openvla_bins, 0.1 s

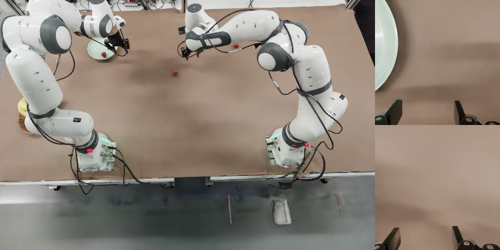R 31 -420 1285, 0 35 94, 94 -31 12, 64. L -413 -454 1295, 2 36 93, 100 -3 -1, 64. Camera 1131, 0 -35 -94

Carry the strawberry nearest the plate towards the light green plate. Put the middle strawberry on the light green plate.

138 124 130 128 126 123 192 139 132 127 128 128 128 192
